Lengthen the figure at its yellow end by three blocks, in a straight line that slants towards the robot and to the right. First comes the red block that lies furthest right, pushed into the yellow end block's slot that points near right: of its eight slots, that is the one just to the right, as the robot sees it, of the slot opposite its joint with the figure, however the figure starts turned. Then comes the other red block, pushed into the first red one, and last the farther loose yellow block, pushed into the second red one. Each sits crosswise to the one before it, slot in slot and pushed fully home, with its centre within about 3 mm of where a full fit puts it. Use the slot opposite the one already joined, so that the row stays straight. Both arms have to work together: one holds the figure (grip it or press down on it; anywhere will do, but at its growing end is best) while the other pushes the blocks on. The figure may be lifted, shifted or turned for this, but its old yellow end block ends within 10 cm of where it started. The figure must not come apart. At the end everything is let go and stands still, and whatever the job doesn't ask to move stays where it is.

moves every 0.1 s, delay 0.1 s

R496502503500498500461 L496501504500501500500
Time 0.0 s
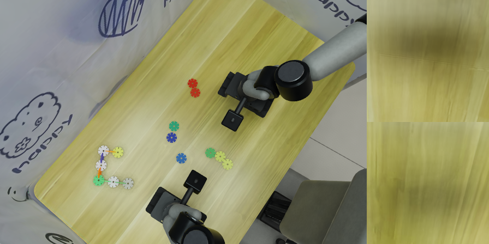C578 R544690302502600497413503550089e615602325 L498690228501600500585499448089e512603154

R492503506499496500461 L490502507500502500500
R494502505500497500475 L493502506
R492501504500497501495 L490501507501502501500
R490502505499495501500e493494499 L489501509e496495509
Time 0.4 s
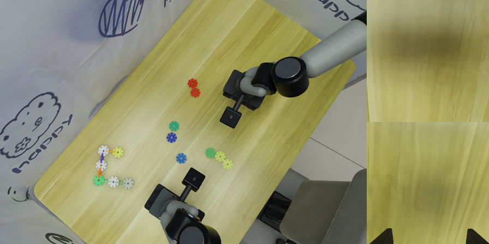C578 R542692304503600497412504548048e615602325 L497692230503600500584498446089e511604155

R488503508499494501500e491493499 L485502510500502501500e494495512
R487501508500495501500 L486500512501503501500
R487502506499495501500 L486500513501503501500
R491503504499496501500 L489501508501502500500
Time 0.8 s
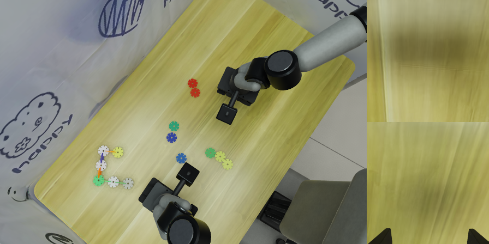C578 R539693307502600497410504543049e613601325 L493693233503600501583498444089e509603158

R489502506500496501500 L489501509501503500500
R489503506499495501500 L488502509
R487503507499494501500 L487502510500502500500
R489504508500494500500 L487502511501503500500
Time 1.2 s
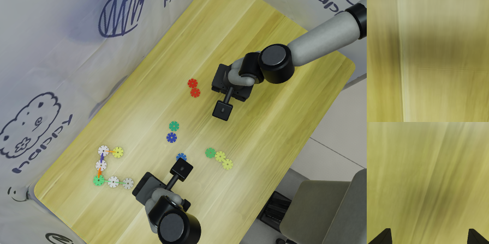C578 R535694311501600496407503536049e611602325 L489693237503600502581498441089e507604161

R489504506499494500500 L487502510500503500500
R489504506499495500500 L488503510500503500500
R489504507499495500500 L489503511501503500500
R490504506499495500500 L489502509
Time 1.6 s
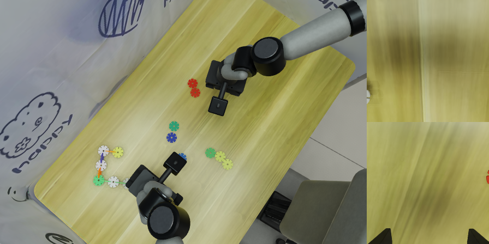C578 R531695314501600495405503531049e609603326 L485694241504600502579498438089e506606164

R490503505499495501500 L489503508500502500500
R490504506500495501500 L488503509500503500500
R490504507500495500500 L488502511500503500500
R489504506499494500500 L488502510500503500500
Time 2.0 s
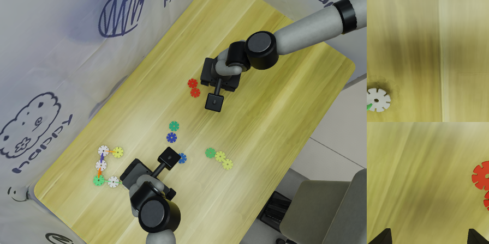C578 R527697317501600495403502524049e607605326 L480695245504600503576498435089e504608167

R488504506499494500500 L488503510501503500500
R489505507499495500500 L488504510
R489505506499495500500 L488504509500502500500
R490504505499495500500 L490503509500503500500
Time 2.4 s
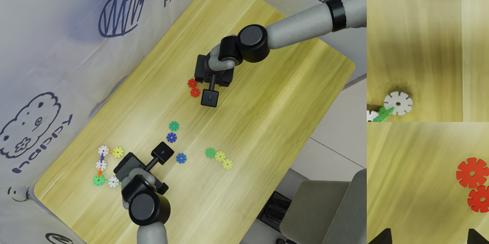C578 R523699320501600493401502517049e604608327 L476696249505600503574499433089e503611171

R491504505499495501500 L489502509500503500500
R491504506499495501500 L489502510500503500500
R490505507500495500500 L488503510
R490505506500495500500 L489503510501502500500
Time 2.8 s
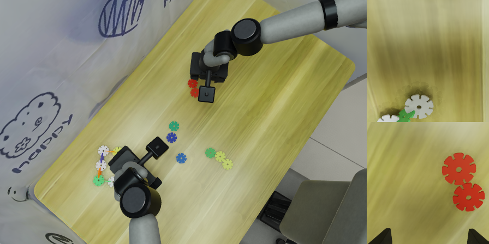C578 R520700323500600492401501511049e602610327 L472697253505600503571499430089e501612174

R489505504499495500500 L488504510501503500500
R490505505499495500500 L488503509500503500500
R490505506499495500500 L489503510500503499500
R492504504499495500500 L490503509
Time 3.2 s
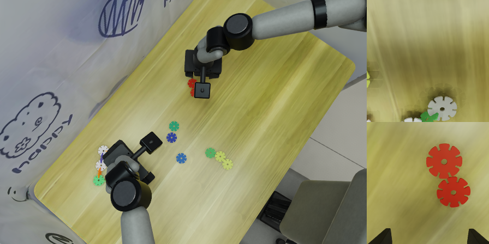C578 R515702326501600492400501504049e598613327 L467698257506600504568499427089e500615178

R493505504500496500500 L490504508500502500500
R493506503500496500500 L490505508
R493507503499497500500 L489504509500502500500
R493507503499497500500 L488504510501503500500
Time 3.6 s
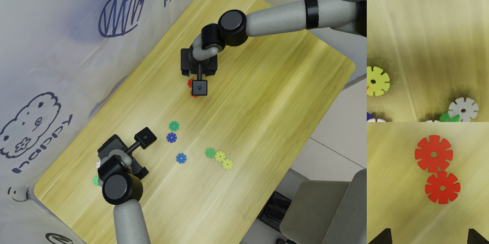C578 R513704328501600491400501499049e595615326 L463699261507600505566499425089e499617182

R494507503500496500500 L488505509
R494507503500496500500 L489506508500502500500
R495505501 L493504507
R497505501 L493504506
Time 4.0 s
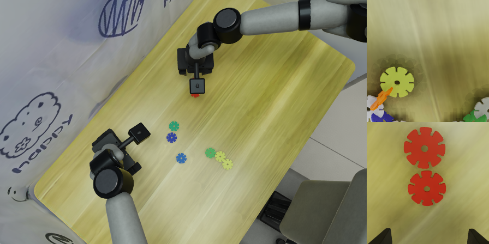C578 R510706330500600491400500495049e593618326 L459700265507600505564500423089e499620187

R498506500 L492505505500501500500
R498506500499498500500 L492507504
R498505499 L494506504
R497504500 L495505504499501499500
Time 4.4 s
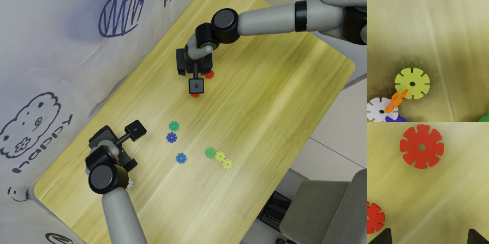C578 R510709331501600490400500494049e591620325 L456702267507600506563500422089e499622191

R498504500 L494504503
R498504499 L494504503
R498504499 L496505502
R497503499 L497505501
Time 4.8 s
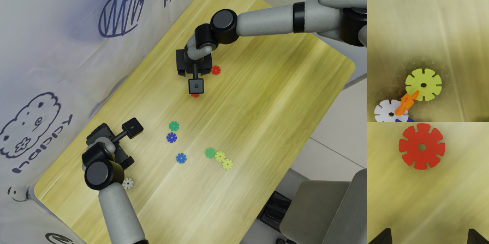C578 R510710331501600490400501494049e591621325 L454703269508600505562499422089e499623194

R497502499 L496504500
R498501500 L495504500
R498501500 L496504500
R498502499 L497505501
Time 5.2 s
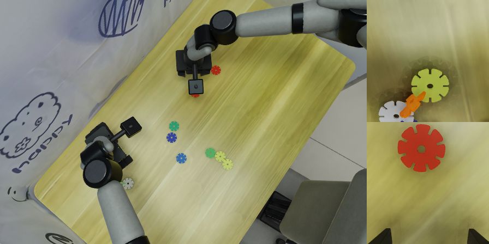C578 R510711331502600490400501494049e590621325 L453705269508600505562499422089e499624196

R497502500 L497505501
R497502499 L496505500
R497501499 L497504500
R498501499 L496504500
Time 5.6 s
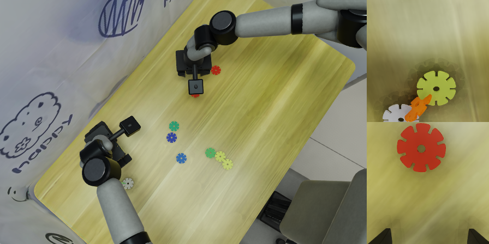C578 R510712331502600490400501494049e590622325 L452706270508600505562499422089e499625198

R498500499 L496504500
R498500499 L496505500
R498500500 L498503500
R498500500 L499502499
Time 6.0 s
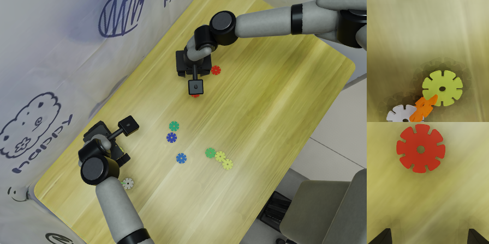C578 R510712331502600490400501494049e590622325 L451707271508600505562499422089e499626199

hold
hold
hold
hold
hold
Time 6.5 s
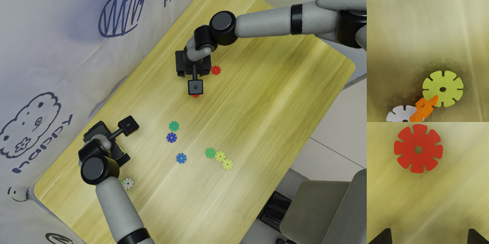C578 R509712331501600490400500494049e590622325 L451708271508600505562499422089e500626199

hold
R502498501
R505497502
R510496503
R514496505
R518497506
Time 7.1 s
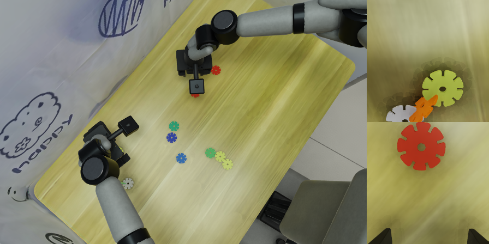C578 R510711331500600491400500493049e591621325 L450708271508600505562499422089e500626199

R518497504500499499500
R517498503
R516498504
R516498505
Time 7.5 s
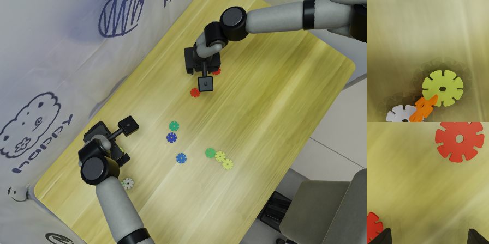C578 R517711333501600491400500492049e596619326 L450708271508600505562499422089e500626199

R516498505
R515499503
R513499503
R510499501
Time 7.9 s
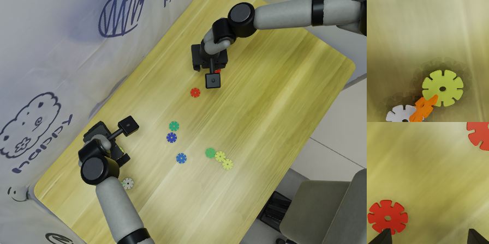C578 R521711335501600491400500492049e599617327 L450708271508600505562499422089e500626199

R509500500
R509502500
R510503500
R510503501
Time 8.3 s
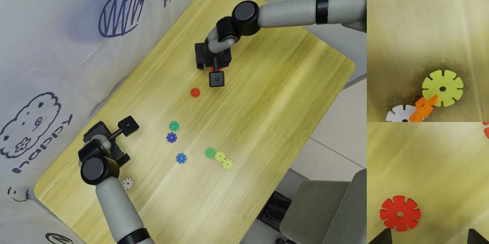C578 R524711337501600491400500492049e601616327 L450708271508600505562499422089e500626199

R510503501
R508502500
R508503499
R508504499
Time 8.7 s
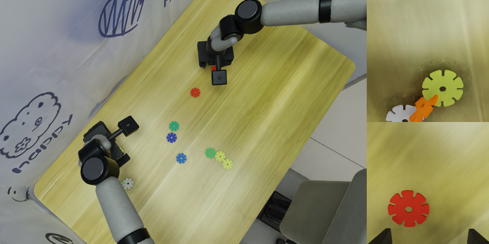C578 R525711338500600492400500492049e602615327 L450708271508600505562499422089e500626199

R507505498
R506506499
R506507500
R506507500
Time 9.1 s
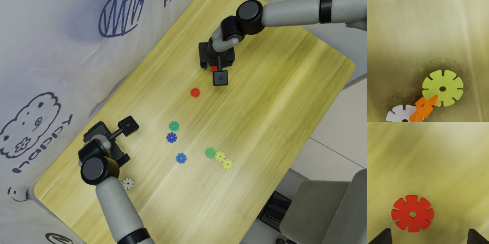C578 R526712338500600491400499492049e602616327 L450708271508600505562499422089e500626199

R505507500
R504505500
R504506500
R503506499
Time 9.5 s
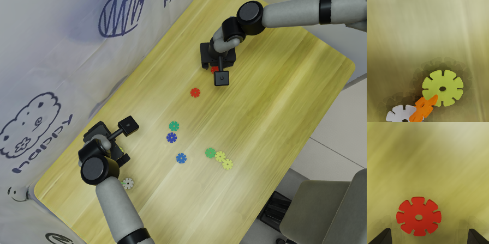C578 R528714338500600491400500492049e602616327 L450708271508600505562499422089e500626199

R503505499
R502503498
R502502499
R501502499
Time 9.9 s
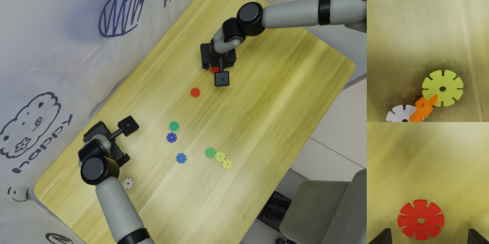C578 R528715338501600491400500492049e602617327 L450708271508600505562499422089e500626199

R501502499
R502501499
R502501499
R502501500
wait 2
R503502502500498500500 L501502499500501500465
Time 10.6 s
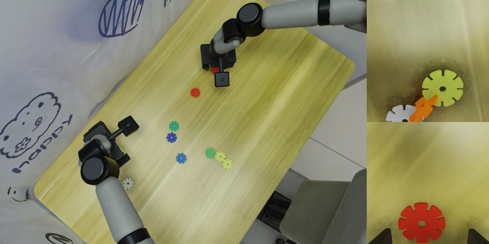C578 R528715338501600491400500492049e602617327 L450708271508600505562499422089e500626199

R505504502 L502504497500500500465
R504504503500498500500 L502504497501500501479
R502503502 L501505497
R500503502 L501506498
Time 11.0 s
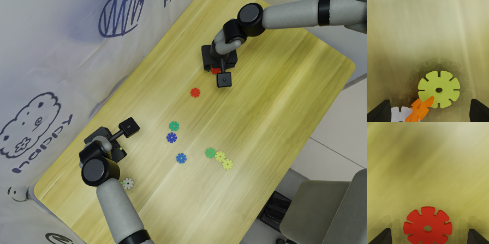C578 R529717338501600491401500489049e602617327 L451708270508600505562499421052e500627199

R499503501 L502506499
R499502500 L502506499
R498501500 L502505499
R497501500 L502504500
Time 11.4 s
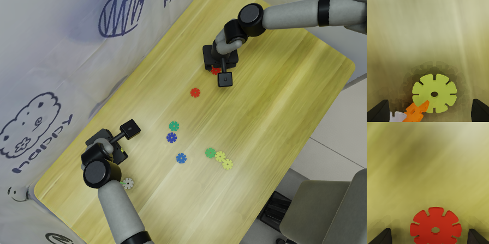C578 R530718339502600491401501489049e602618327 L451711269508600505562500422054e500627198

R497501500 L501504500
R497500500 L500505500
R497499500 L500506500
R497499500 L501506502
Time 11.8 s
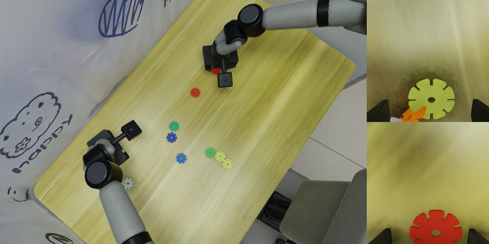C578 R530718339502600491401501489049e602618327 L452712268508600506562500422054e500628198

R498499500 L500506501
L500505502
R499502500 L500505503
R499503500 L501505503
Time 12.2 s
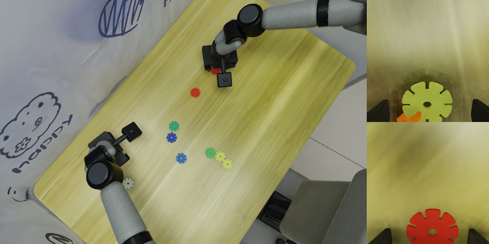C578 R530718339502600491401501489049e602618327 L452714268507600505563499422054e500629198

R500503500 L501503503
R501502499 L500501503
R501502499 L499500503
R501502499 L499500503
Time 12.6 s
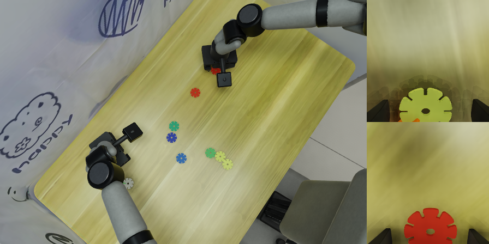C578 R530719339501600491401500489049e602619327 L452716267508600505562499422054e500630198

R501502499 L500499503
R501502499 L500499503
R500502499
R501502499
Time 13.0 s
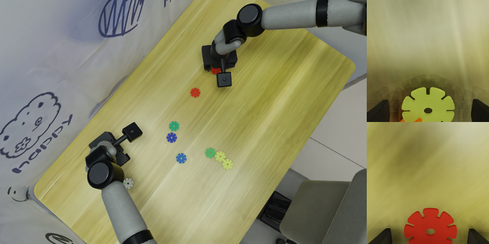C578 R530719339501600491401500489049e602619327 L452716268507600505562500422054e500630198

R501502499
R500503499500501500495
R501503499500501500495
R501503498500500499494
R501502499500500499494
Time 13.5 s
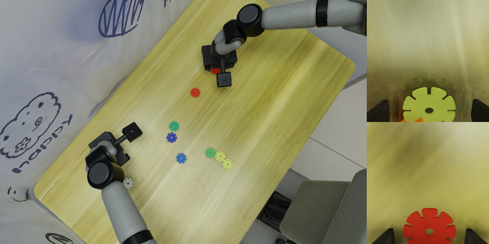C578 R529719339501600491401500489046e602619327 L452716268507600505562500422054e500630198

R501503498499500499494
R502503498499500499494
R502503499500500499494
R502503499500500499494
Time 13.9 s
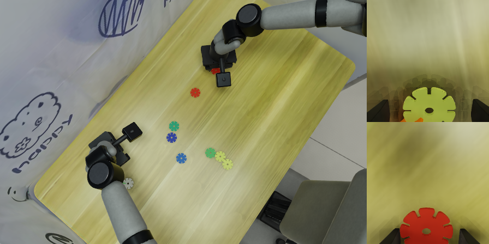C578 R529719339501600491401500489037e601619327 L452716268507600506562500422054e500630198

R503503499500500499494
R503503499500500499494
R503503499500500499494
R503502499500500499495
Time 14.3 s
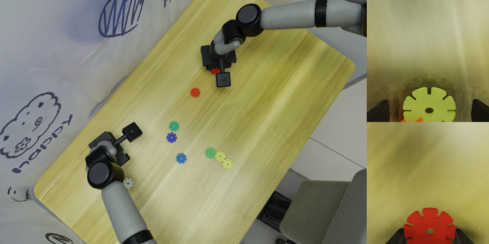C578 R529719339501600491401500489032e601619327 L452716268507600506562500422054e500630198

R503502499500500499495
R503502499500500500507
R503502499
R503502499
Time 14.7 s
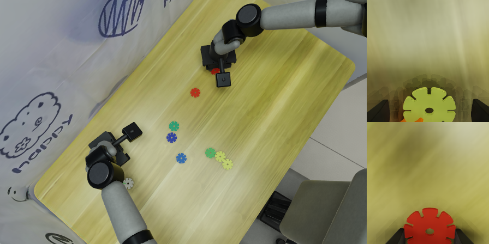C578 R529719339501600491401500489032e601619327 L452716268507600506562500422054e500630198

R503503499 L501500501
R503503499 L501499503
R503503500 L501499503500500499460
R503503499 L502499502499500499460
R503502499 L502500501499500500461
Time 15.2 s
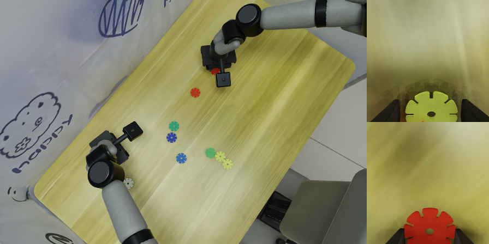C578 R529719339501600491401500489032e601619327 L452715269507600506562500422036e500630199

R503502499 L501501499499500500470
R503503499 L500500498499500499470
R503503499 L500500498499500499470
R503503499 L501501498
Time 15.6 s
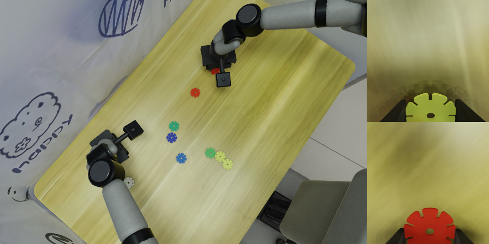C578 R529719339501600491401500489032e601619327 L452715269507600506562500422031e500630199

R503503499
R503502499
R503503499
R503503499
R503502499
R503502499
R503503499
R503500500 L501497499
R503496500 L503495498
R503489498500501499500 L507489496
